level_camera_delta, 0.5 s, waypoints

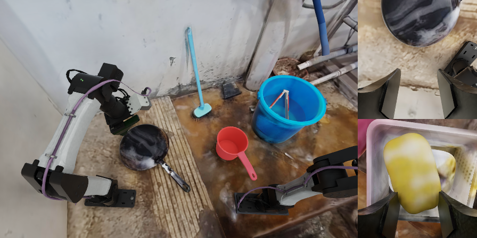R 742 640 72, 47 78 -41, -64 -1 -77, 53. L -194 624 377, 28 95 16, 39 4 -92, 57. Camera 877, 2 84 55, 100 -2 0

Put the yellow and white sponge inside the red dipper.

R502495503501498496459 L500500501501499499499
